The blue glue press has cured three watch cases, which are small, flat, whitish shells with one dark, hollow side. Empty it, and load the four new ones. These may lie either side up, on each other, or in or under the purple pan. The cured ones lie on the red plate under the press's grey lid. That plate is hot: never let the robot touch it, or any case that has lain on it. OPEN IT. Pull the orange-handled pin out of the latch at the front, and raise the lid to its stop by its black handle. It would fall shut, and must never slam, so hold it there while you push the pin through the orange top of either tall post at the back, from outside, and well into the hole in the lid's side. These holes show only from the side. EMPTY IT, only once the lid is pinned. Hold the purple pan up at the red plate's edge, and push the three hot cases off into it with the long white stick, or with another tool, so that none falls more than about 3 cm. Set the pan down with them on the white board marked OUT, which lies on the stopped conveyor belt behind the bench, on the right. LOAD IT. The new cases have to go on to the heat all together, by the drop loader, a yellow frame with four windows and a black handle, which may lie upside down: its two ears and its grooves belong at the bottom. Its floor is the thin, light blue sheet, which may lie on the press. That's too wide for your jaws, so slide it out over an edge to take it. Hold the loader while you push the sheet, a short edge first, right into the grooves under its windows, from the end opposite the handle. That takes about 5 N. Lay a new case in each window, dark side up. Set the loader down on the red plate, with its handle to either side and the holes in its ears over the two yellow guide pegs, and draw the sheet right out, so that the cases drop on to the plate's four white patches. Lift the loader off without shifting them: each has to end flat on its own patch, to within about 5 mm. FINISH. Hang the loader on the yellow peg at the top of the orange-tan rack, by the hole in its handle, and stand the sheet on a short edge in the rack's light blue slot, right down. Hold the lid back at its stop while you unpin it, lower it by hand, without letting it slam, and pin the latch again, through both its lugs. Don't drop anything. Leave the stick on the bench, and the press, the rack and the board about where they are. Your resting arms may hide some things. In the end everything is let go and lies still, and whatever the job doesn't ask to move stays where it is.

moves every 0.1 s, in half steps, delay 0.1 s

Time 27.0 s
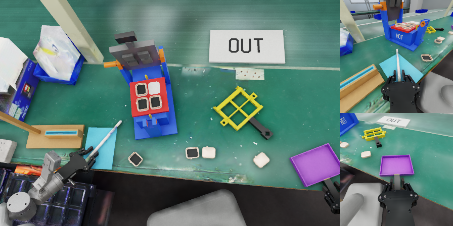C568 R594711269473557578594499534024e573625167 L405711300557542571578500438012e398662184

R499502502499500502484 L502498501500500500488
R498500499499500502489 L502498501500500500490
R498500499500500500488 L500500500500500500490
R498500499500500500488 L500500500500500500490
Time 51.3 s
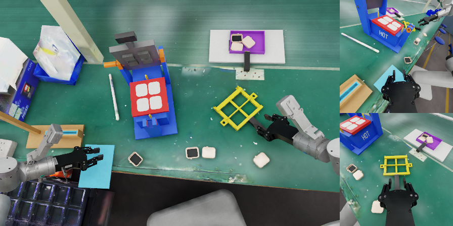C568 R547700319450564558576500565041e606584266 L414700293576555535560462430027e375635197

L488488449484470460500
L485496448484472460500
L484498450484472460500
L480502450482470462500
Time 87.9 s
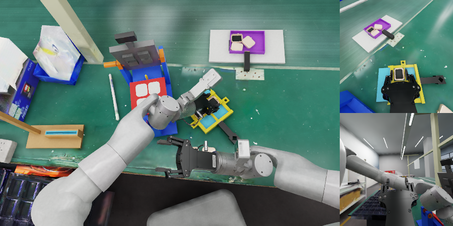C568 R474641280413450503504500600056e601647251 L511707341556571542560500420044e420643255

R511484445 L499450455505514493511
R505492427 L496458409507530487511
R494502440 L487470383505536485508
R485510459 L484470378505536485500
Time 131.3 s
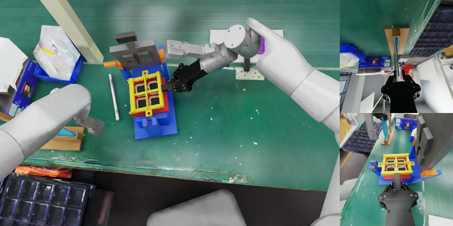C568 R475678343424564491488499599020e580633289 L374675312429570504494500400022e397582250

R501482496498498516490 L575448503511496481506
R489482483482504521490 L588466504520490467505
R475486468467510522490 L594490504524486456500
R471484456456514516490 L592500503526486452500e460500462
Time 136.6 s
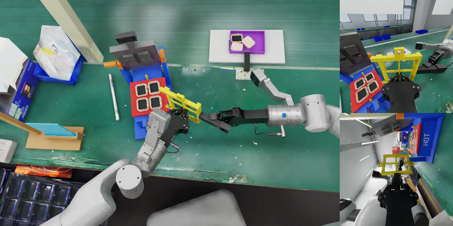C568 R505663310400501499501600500020e612621256 L488669322550525583586499448004e391653220

R500500500500500500519
R502500501500500500516
hold
hold
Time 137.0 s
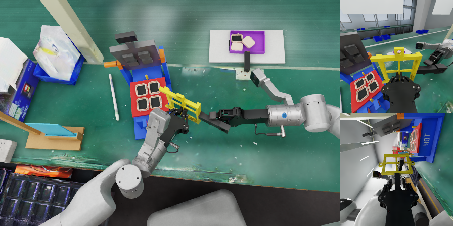C568 R505663310400500499500600500037e612621256 L488670322550525583586499449004e391653219

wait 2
R523502508
R545502518
R557504525 L486474497496498492497
R557502525 L470446494493496483497
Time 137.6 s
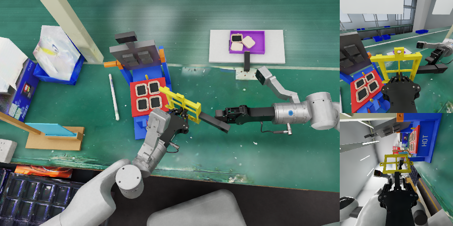C568 R512663312400500499500600500038e612619256 L488668321550526583586496449004e389652217

R534500517 L430430488493492472497
R512500508 L399434479492490463497
L373458476490488462497
L367480474489490464497e457450389
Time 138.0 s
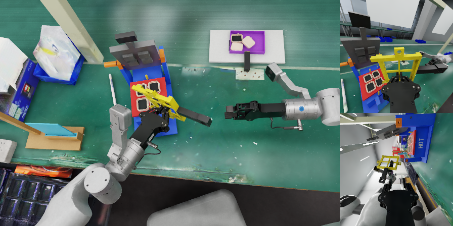C568 R516664314400501499501600500038e613618256 L470655318551518584584471455004e382645205

L361498474489488466497e466446392
L361506472487488466497
L361518474487488466497
L360522476487488466497
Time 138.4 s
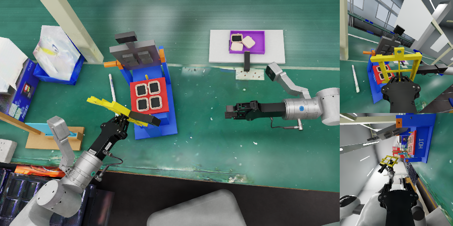C568 R516664314400501499501600500038e613618256 L443654313549511586576446464004e375632187

L361528474487488466497
L361528474486490467497
L363532472486490467497
L363532474487488466497e501476479
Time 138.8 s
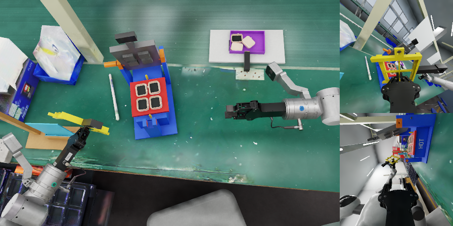C568 R516664314400501499501600500038e613618256 L415658308546506589560424474004e373622179

L365538473487488466497e503492484
L365540473487488466497
L366542471487490464497
L367540474487490464497
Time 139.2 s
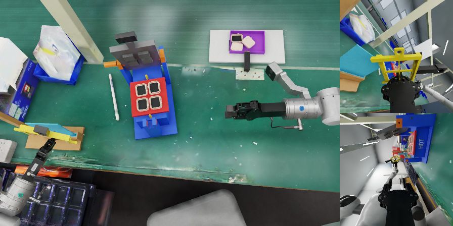C568 R516664314400501499501600500038e613618256 L385666301541502591536407487004e373622178

L368544476487488464497
L370542477489488464497
L375552476489488464497
L376558479490488462497
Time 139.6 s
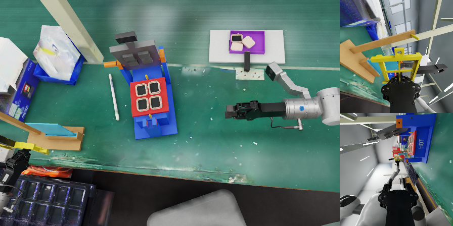C568 R516664314400501499501600500038e613618256 L363675297535501594514401496004e375630181

L415552506492492474497e523576555
L451538536497494486497e521564565
L481514542501496492497
L494504536
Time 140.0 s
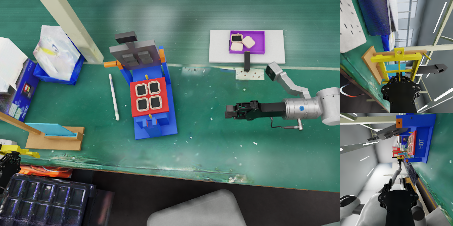C568 R516664314400501499501600500038e613618256 L351683300531500595500400500004e378641191

L500504517
L500502506
hold
hold
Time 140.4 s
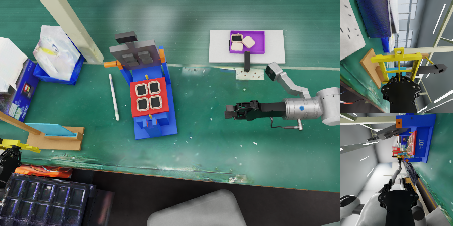C568 R516664314400501499501600500038e613618256 L351684303531500595500400500004e379642194

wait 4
L501500503
L502498505
L505498510
L506496513502498501497
L503494514
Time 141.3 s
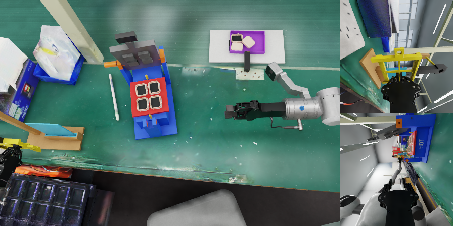C568 R516664314400501499501600500038e613618256 L351683304531500595500400500004e379643195

L505498510
L502498511
L500496511
L499498510
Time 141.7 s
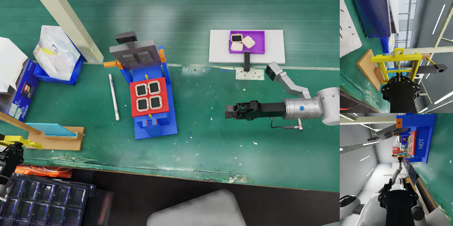C568 R516664314400501499501600500038e613618256 L352683306531500595500400500004e379643195

L499502508
L499502508
L501502509
L501500515
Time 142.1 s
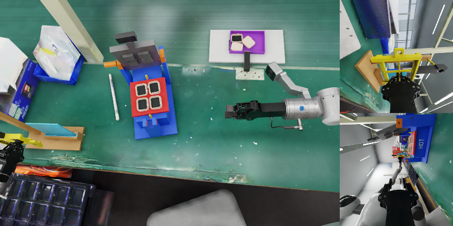C568 R516664314400501499501600500038e613618256 L352684308530500595500400500004e380644198

L503500520
L502500524
L504502525
L503500522
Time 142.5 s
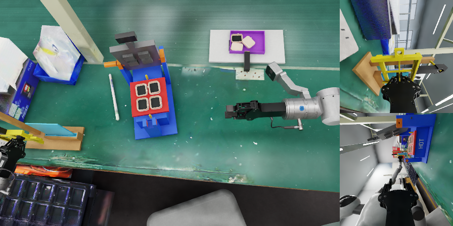C568 R516664314400501499501600500038e613618256 L352684312530500595500400500004e380645201

L501498515
L499498508
L501498503
hold
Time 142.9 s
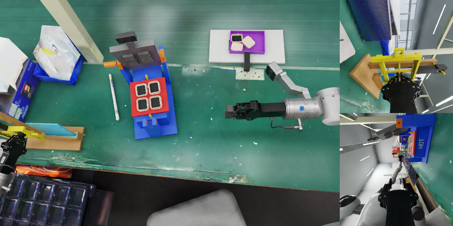C568 R516664314400501499501600500038e613618256 L352684314530500595500400500004e381645203

hold
hold
hold
R489490507513498498500 L500502500
R478480515524496498500 L500506500
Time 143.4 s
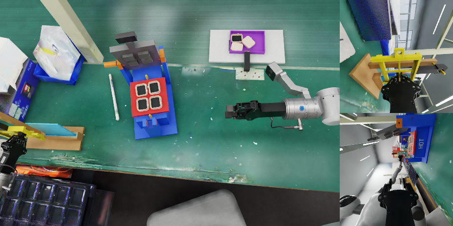C568 R516663315400502499502600503038e612619256 L352685313530500595500400500004e381645204

R459464526537492496500 L499504502500500500518
R450456533548490496500 L499502502500500500518
R444446539552490497500 L498502487500500500515
R444446539552492497500 L498504470
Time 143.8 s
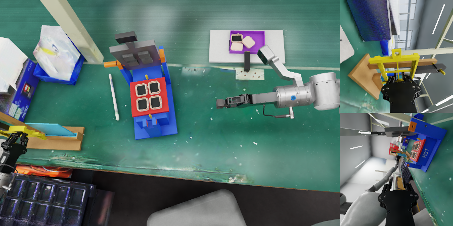C568 R508657320401508493505594534038e610624259 L353684313531499595500400499021e381645202

R444444539552490497500 L495504449
R444446537552490497500 L494502439501500503500
R444444539551490499500 L512486432509506522519
R444442537552490497500 L528466434516510538519
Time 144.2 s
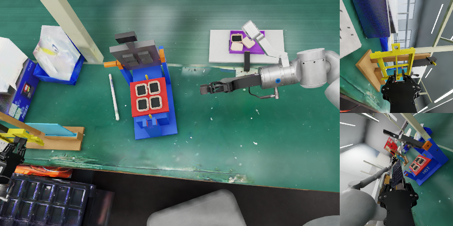C568 R497648328402515491505575566038e604630266 L353683303532498595507400495027e379642193

R442444537552490497500 L545454450520512545513
R443444535552488497500e452520551 L556452469521514548500
R443446535552488497500e450514552 L565450489524516547500
R442442537551488499500 L565452502526514547500
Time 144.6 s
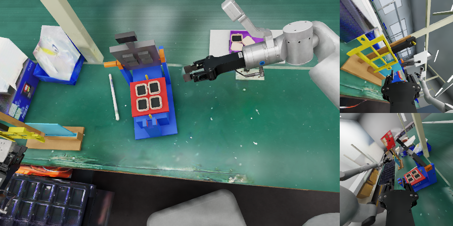C568 R487639335403524491502546589038e595633276 L364672296543495590539411477040e376634184

R443444535550488497500 L569456516526514547500
R443444535550488497500 L568458524523514549500
R442444532552488497500 L564460534525514549500
R442446532552488497500 L562458539526514547500e502510511
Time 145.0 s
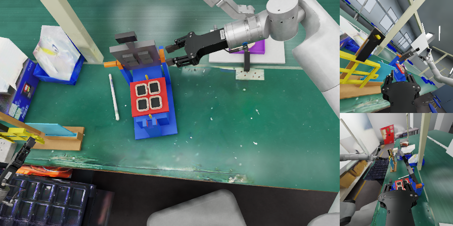C568 R477630343405530493496510599038e586631285 L379664300554497584563436457040e375631183

R442446530551488495500 L562462546526514545500e504518518
R444448533551490495500 L564462548528514546500
R453456524539492497500 L562468552527512548500
R465468515526492499500 L561472554526514547500
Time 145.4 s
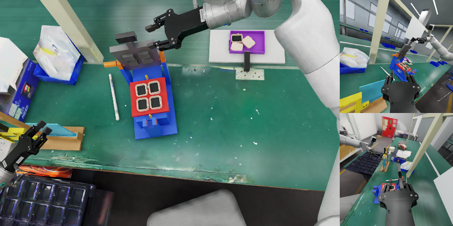C568 R467621350407536499490477597038e578627292 L392658310562502578575470441040e375633188

R481486506513496498500 L562474558526514545500
R492494499 L559474561528514546500
R497502497 L560480564528514546500
L557482567526514545500
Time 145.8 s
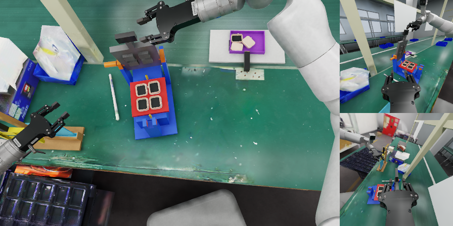C568 R465619351407536499488472595038e576624294 L404654321568512572572509431040e376636198

Re506486500 L554490568526514545500
Re508484501 L551492571527514548500
L548502573526514547500
L544504573526512545500e526512577
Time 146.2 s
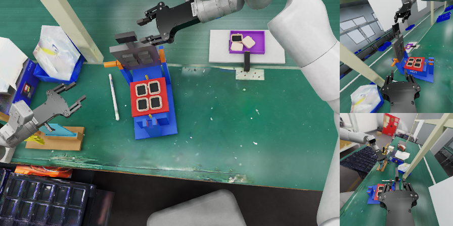C568 R465620351407537499488472595038e576623294 L415655335570524568554545429040e378638212

L538518573526512545500e530510577
L534522576526514545500
L523538572524514547500
L516546567524514545500
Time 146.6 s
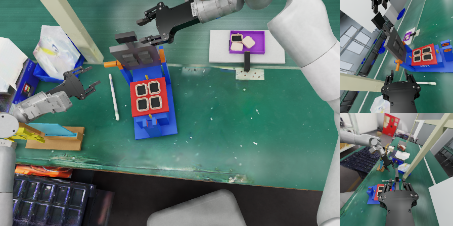C568 R465620350407536499488472595038e576623294 L422660349566535567526573436040e384639226

L506542549520510535500
L503532533513506524500
Re504488501 L498518516506502513500
Re504488501 L500506506
